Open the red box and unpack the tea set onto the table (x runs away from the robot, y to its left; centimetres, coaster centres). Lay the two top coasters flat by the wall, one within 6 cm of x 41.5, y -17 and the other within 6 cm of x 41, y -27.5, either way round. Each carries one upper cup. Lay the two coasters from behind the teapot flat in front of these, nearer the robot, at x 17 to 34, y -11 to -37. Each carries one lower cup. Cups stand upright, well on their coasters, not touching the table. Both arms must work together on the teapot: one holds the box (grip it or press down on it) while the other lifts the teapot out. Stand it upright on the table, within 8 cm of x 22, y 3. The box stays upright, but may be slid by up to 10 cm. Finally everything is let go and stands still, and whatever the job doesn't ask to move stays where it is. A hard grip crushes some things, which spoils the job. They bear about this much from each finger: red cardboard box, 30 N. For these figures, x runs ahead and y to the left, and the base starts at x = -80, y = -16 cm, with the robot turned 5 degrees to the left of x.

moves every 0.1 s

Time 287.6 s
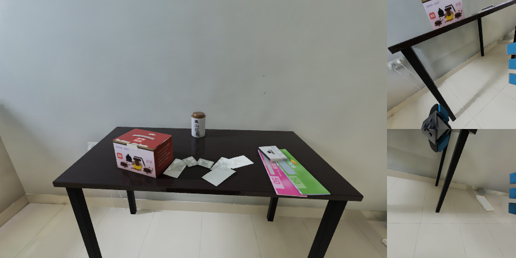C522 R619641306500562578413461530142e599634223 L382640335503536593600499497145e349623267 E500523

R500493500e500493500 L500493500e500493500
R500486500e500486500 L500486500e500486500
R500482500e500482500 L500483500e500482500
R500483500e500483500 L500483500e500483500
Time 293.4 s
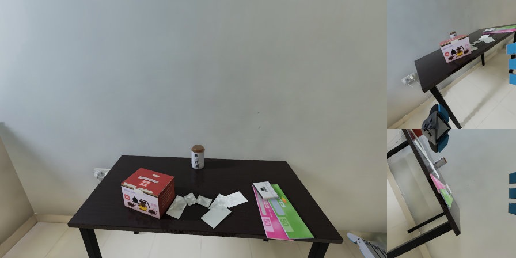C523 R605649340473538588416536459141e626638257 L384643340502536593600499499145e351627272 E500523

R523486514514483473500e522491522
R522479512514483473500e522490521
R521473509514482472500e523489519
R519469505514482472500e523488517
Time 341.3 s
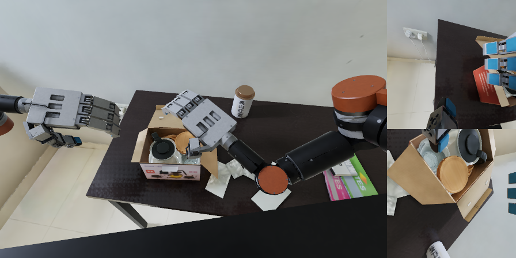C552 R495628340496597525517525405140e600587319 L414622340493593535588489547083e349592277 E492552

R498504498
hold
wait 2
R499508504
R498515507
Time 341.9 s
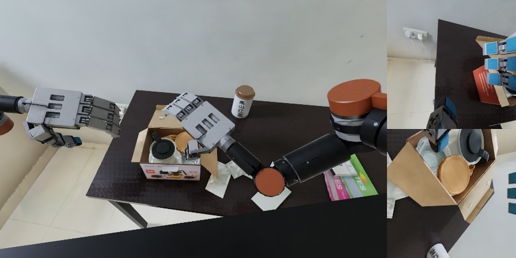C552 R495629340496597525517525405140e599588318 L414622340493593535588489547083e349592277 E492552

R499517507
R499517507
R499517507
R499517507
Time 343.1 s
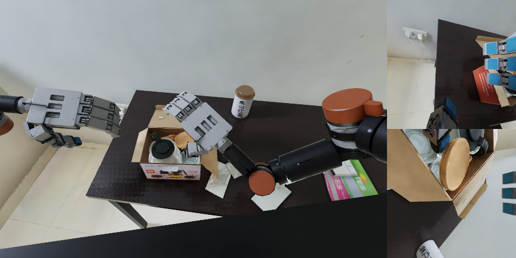C552 R494632346494592538516538409129e599593316 L414622340493593535588489547083e349592277 E492552

R500491501503500501500e503503499
R500498500e503505498
hold
hold
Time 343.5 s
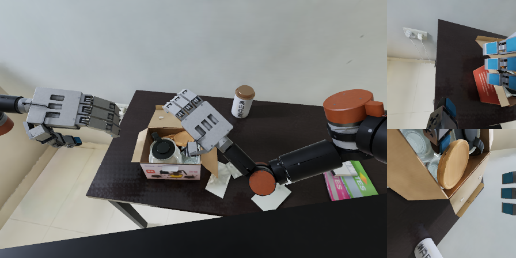C552 R494630347493591540516541410127e599594316 L414622340493593535588489547083e349592277 E492552

hold
R499498503501500500491
R498497506502500500491
R498496505504500501474
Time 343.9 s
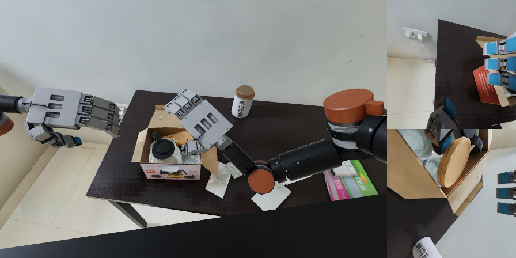C552 R493629348493590542516543411104e599594316 L414622340493593535588489547083e349592277 E492552

R499496503506500501476
R499498502506500501484
R499499501505500501483
R499499501506500501482e501509495
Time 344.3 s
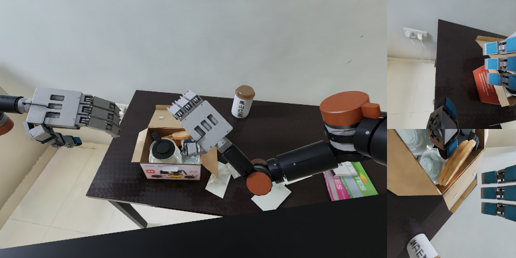C552 R493628349491586551515551416064e598595315 L414622340493593535588489547083e349592277 E492552

R499498502506500501484e501510494
R500499503506500501483
R499499503506500501484
R499503502503500500491
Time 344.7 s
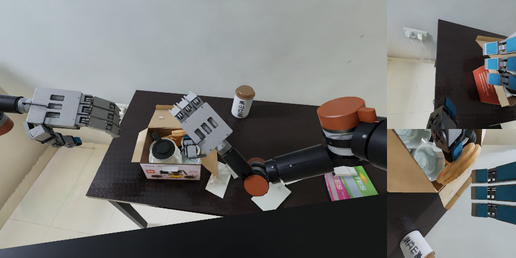C552 R492628350490581558514559420033e597598313 L414622340493593535588489547083e349592277 E492552

R499506501501500500493
R500507502500500500490
R500507502500500500492
R499504501500500500490e502507496
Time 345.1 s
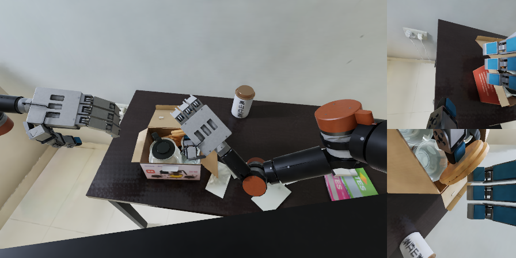C552 R492630351490581558515559421012e597599312 L414622340493593535588489547083e349592277 E492552

R499501499500500500491e503506497
hold
hold
hold
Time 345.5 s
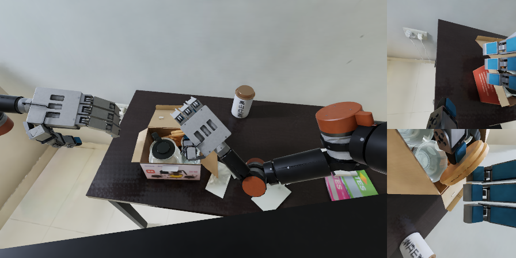C552 R492630351490581558514559421007e598600312 L414622340493593535588489547083e349592277 E492552

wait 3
R501486497497500499500
R502472493494500499500
R501468492493500500500
R501469492493500499500
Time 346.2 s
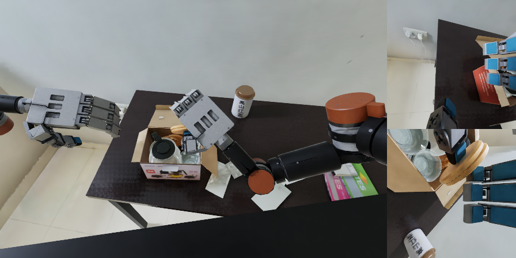C552 R493620348492586551515552416007e600596315 L414622340493593535588489547083e349592277 E492552

R501482496497500500500
R500495499
hold
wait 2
R518500510500500499500
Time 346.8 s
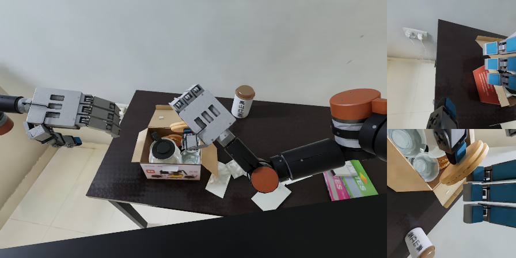C552 R494617348492586550515550415007e603593316 L414622340493593535588489547083e349592277 E492552

R537500520500500498500
R551504529500502496500
R559508533500503496500
R562511533499505496500
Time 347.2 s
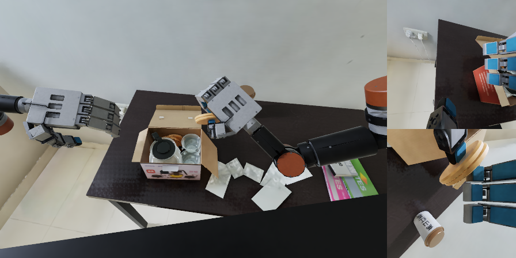C552 R517619360497587549515549414007e622586319 L414622340493593535588489547083e349592277 E492552

R563512532499508495500
R564513530499510496500
R563513528499510496500
R564515526498512496500e529488493
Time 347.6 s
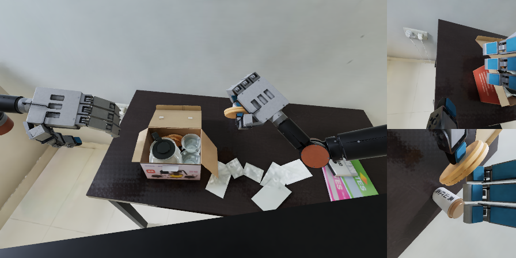C552 R545625372510588546505546411007e638581317 L414622340493593535588489547083e349592277 E492552

R564515524498514496500
R563517522497516496500
R563519521496518497500
R561524518496519497500
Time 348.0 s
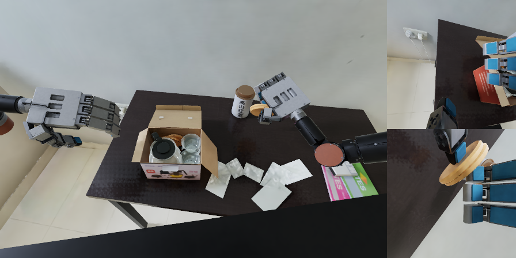C552 R573634382526589537484542411007e647580313 L414622340493593535588489547083e349592277 E492552

R560528516496521496500
R545532511496517497500
R529536506497512499500
R515527502499506499500
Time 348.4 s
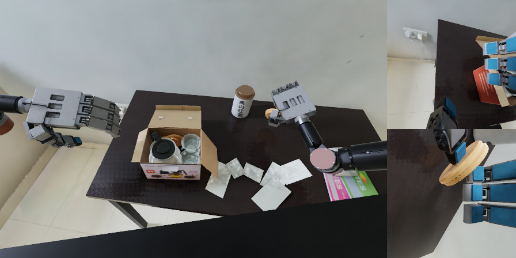C552 R591647386536589526465539415007e646587310 L414622340493593535588489547083e349592277 E492552

R502517499
R500514500
R500514500
R500506500499501501528
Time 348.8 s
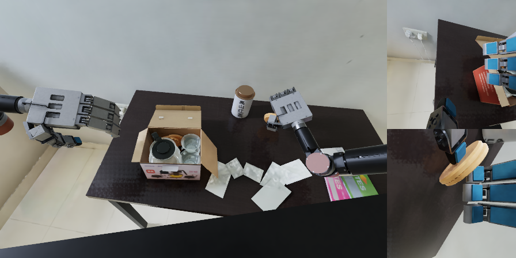C552 R591653386537590525465538415014e644591310 L414622340493593535588489547083e349592277 E492552

R499498500499501501528
R496501494497503503524e495499503
R494506486495506505515e493504502
R492509484496504503515
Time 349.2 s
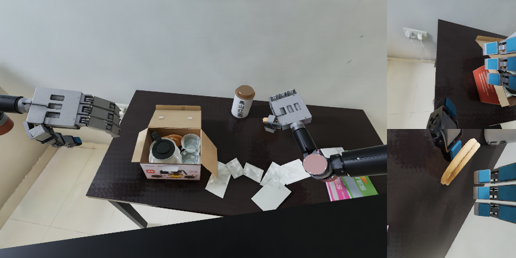C552 R590654383534592520459533415043e643592310 L414622340493593535588489547083e349592277 E492552

R491513485498502502511
R492515486499501501508
R493517487499500500505
R494515488
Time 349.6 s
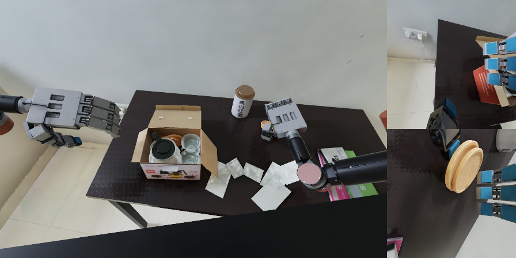C552 R586661376533593517456531415055e639598308 L414622340493593535588489547083e349592277 E492552

R494513488
R494508487
R493503486
R492494486
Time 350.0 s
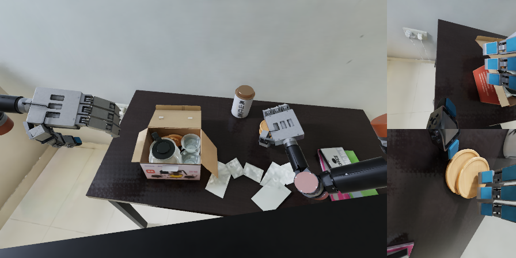C552 R583663371533593517456531415057e637601307 L414622340493593535588489547083e349592277 E492552

R492486486
R496491493
R499498499
hold
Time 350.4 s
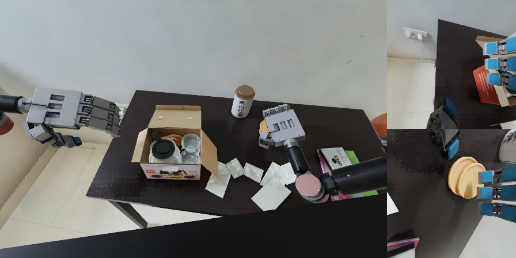C552 R582660368533593517457531415057e639599307 L414622340493593535588489547083e349592277 E492552

hold
R505487501501491498500
R510475501502483496500
R517475504503476491516
R519479506505469488516
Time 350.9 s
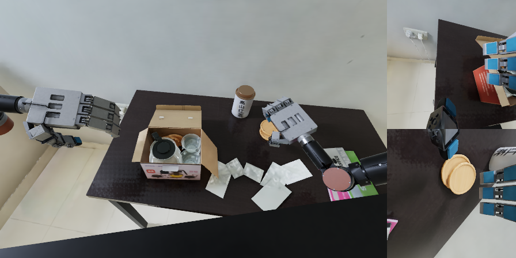C552 R584653368533590527482534408065e650586309 L414622340493593535588489547083e349592277 E492552

R521483510507467485521
R520486512509466482516
R517490515512466479521
R515495518513465478516
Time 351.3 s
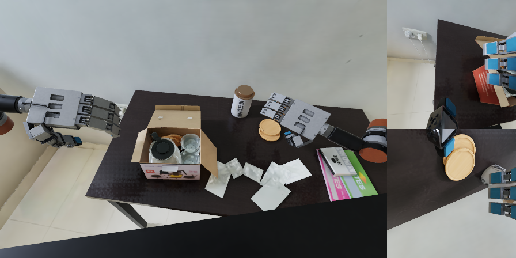C552 R592648372532576556541542419093e657563310 L414622340493593535588489547083e349592277 E492552

R508502521513465478514
R504507523514465477509
R499511522511470481500
R496515522509475484500
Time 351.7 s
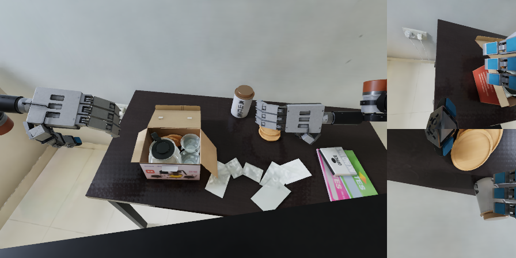C552 R594651382515553583589530465106e642560319 L414622340493593535588489547083e349592277 E492552

R495510510504486492500
R498503501
hold
hold
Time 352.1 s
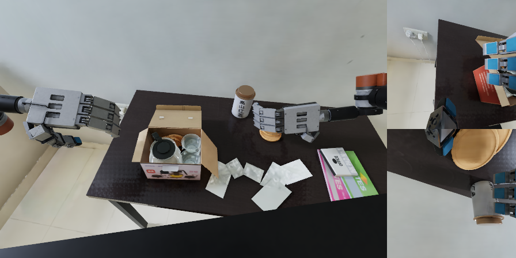C552 R593653384511551585592527472106e638564321 L414622340493593535588489547083e349592277 E492552

hold
R500514501
R499528501501500499500
R499525499
R499517499
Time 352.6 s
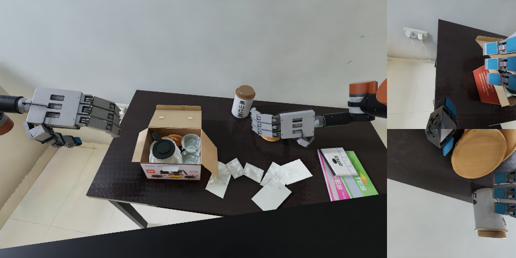C552 R593661384512550586592526472106e636572321 L414622340493593535588489547083e349592277 E492552

R499508499499500500491
R500502499499500500491
R501501500500501500489
R500500500500500500492
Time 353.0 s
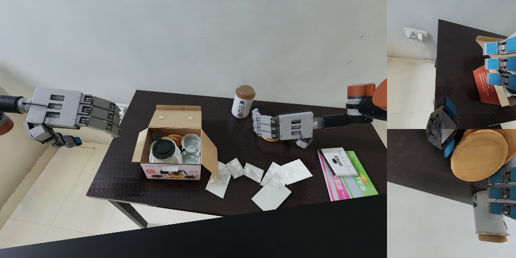C552 R593663384512551585592526472089e635574321 L414622340493593535588489547083e349592277 E492552

R500500500500500500489
R500500500500500500491
R500493500
R500487500
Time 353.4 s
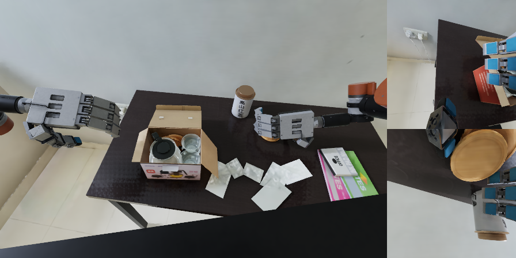C552 R593661384512551585592526472080e636572321 L414622340493593535588489547083e349592277 E492552

R500484501
R500484501
R500491500
R500498500
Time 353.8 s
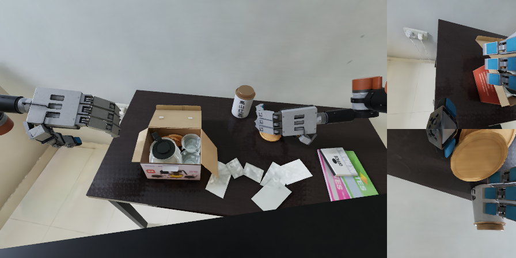C552 R593657384512551585592526472080e637567321 L414622340493593535588489547083e349592277 E492552

hold
hold
R518500512500509500500
R535501525500518501500
R538501527500519501500
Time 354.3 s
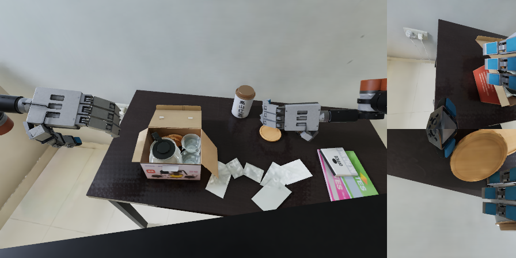C552 R603657391526551582586527456080e640568320 L414622340493593535588489547083e349592277 E492552

R538502526500519500500
R535504523500517500500
R532506521500515500500
R517512512500509500500
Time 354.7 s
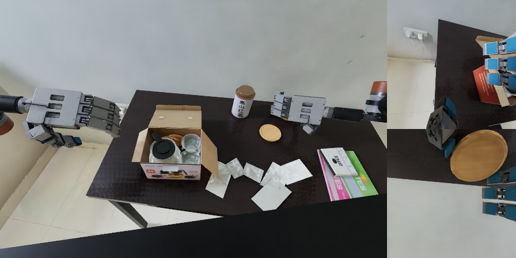C552 R617659401545551573573527437079e643571318 L414622340493593535588489547083e349592277 E492552

R504517502
R500511499500500500515
R499503499500500500515
R500499500500500500521
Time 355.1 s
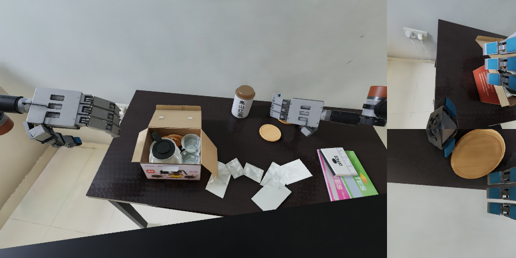C552 R617663401546551573572527436094e642574318 L414622340493593535588489547083e349592277 E492552

R500499500500500500517
R500484500500500500507
R500469500
R489466490498498503500
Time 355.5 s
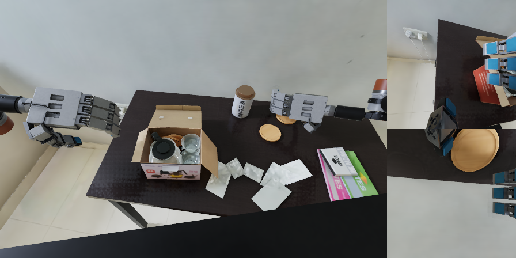C552 R616655399545552573572527436104e645565318 L414622340493593535588489547083e349592277 E492552

R478469479496497507500
R467470469494495509500
R457471461492493511500
R453474460493493511495
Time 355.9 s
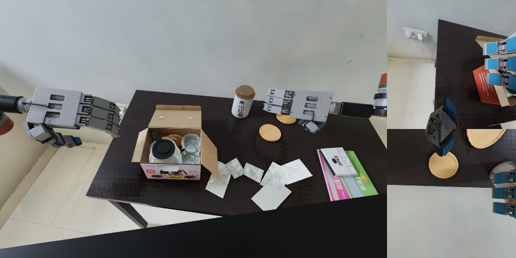C552 R600643384530565570573531440105e648551316 L414622340493593535588489547083e349592277 E492552

R452477460493493511495
R450479460493493510494
R448481461494492510500e500490497
R447482463494492509496e497495499
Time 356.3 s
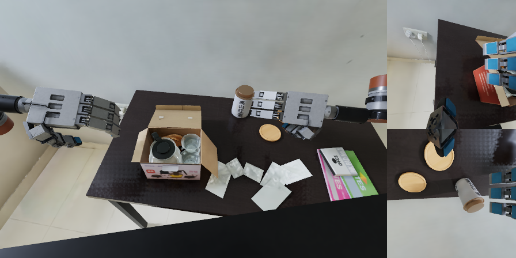C552 R577634367511575565575537445095e647545315 L414622340493593535588489547083e349592277 E492552

R446483464495492508500
R444484464495491508496
R444486464495491508500
R444487465495491507495 L510498496502493499500
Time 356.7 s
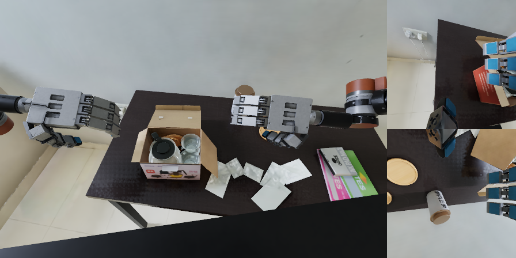C552 R553627351494580559577542452085e640545318 L415622340492593536586488549083e348594275 E492552

R443488465495490506500 L519497492504486497500
R441489465496490506500 L524500485505484497506
R441490466496491505500 L529499483505482498506
R441491467496490504500 L530500478503484502510
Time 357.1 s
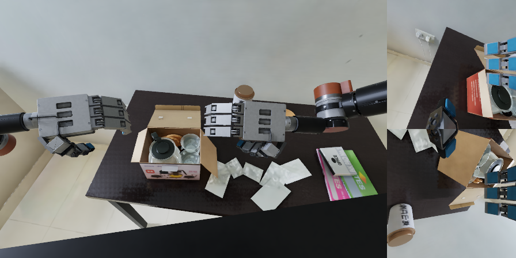C552 R526623337479583552580546460081e627548322 L427620334485591539570482569088e340601263 E492552

R440492467496489504500 L530498476501487507508
R447496472497491503500 L524498476500494511500
R455499476498493502500 L517499475500501514500
R477499487499496501500 L508498488501502508500
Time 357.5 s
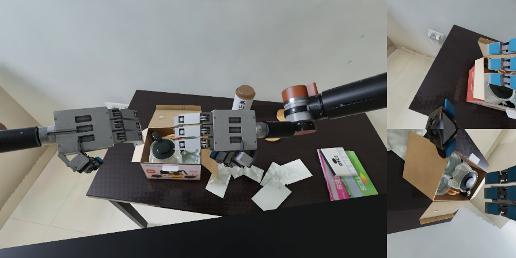C552 R506621326470584545582547468081e613552325 L436620324468588536566493575093e337592266 E492552

R496500497 L502497499
R500500500 L500500500
hold
hold
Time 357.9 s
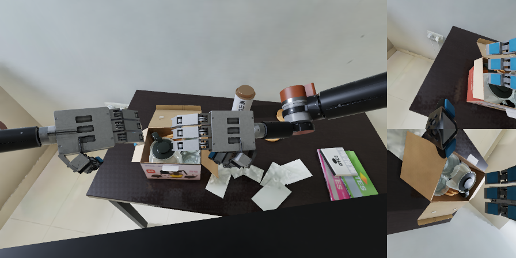C552 R505621326469584545582547469081e612552325 L436620324468587537567493574093e337591267 E492552

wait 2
B500499493
B500499488
B499498483
B499498479
B499497478
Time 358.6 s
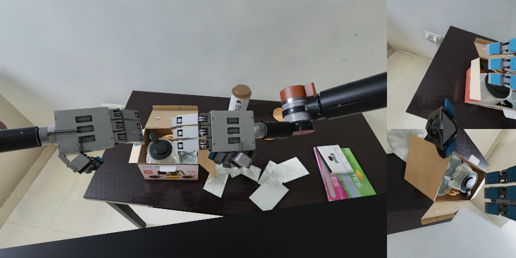C552 R506621326469584545582547468081e612552324 L437620324468587537567493574093e337591267 E492552

B499497477
B499497477
B499497477
B499497476
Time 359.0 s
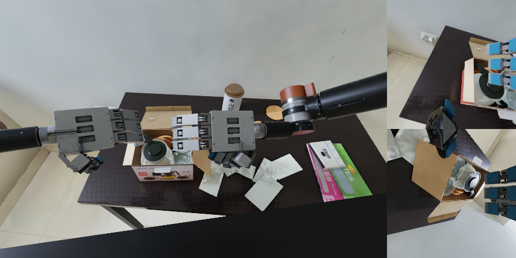C553 R506621325469584545582547468081e613552323 L437620323468587537567493574093e338591266 E492552

B499497476
B499497476
B499497476
B499497477
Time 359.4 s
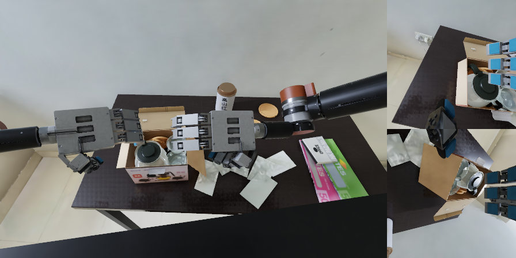C553 R506621325469584545582547468081e613552323 L437620323468587537567493574093e338591266 E492552

B499497477
B499497477
B499497477
B498497477
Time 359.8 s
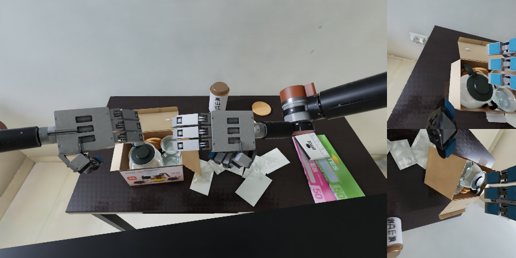C552 R503620328469584545582547468081e610550326 L434619326468587537567493574093e335590269 E492552

B498497476
B498497476
B498497476
B499497476
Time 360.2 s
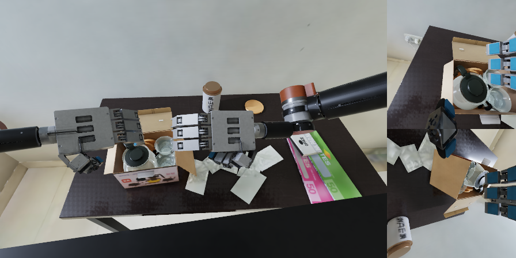C553 R505623325469584545582547469081e611554324 L436622323468587537567493574093e336593265 E492552

B499496477
B499496477
B498496477
B498497477
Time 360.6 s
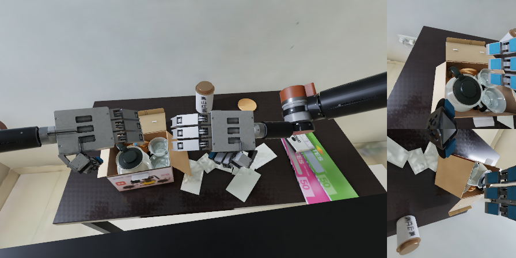C553 R505623325469584545582547468081e612554324 L436622323468587537567493574093e337593266 E492552

B498497477
B498497476
B499497482
B499498488
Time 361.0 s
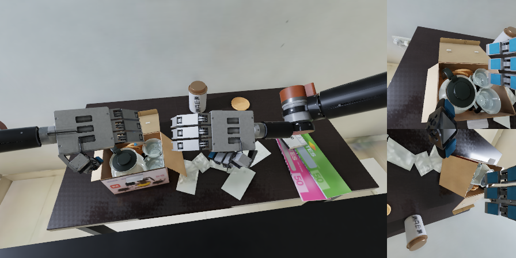C553 R505623325469584545582547468081e611554324 L436622323468587537567493574093e337593266 E492552

B499498493
hold
hold
hold
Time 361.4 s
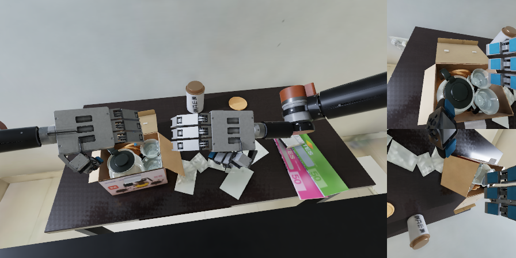C553 R505623325469584545582547469081e611554324 L436622323468587537567493574093e336593265 E492552

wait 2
R483512498 L499516501500502500500
R465523496 L498532503500505500500
R464526493 L500533500499503499500
R468527493 L501528498
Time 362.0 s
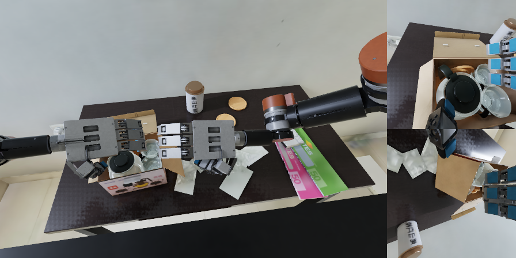C552 R494627325470584546582547468081e603559324 L436628325470587540570492571093e339597263 E492552

R482524496 L500519498
R495520498 L500512499
R500514500 L500509500
R500508499 L500508500
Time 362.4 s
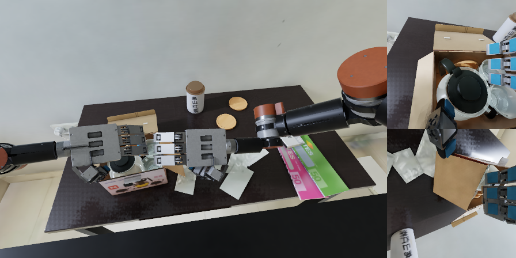C552 R489636324469584546582547468081e598568323 L436635325470587539570492571093e340601261 E492552

R500506500e505510499 L501504500499500500486e499497501
R500506500e506510499 L501501499499500500486e497494503
R501505500 L500500500500500500487
R501504499 L500500500500500500487
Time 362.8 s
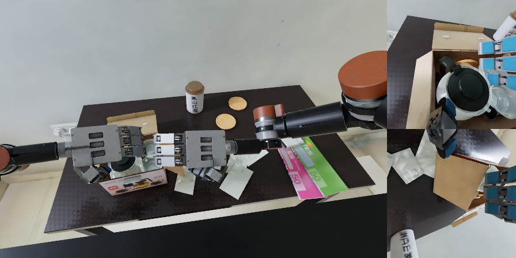C552 R489637324469583546582548468081e599570322 L436636325470587538570493571069e340600261 E492552

R501502500 L500499500500500500485
L499499500500500500486
R501502499
hold
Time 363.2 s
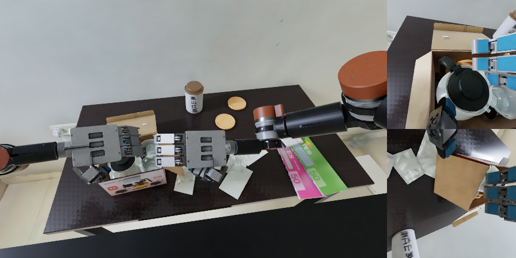C552 R489637324469583546582548468082e599570322 L436636325470587538570493571054e340600261 E492552

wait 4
B499499505
B499499505
B499499505
B499499505
B499499505
B499499505
B499499506
R499502500 L499499499 B499499506
R498503500 L498498498 B499499506
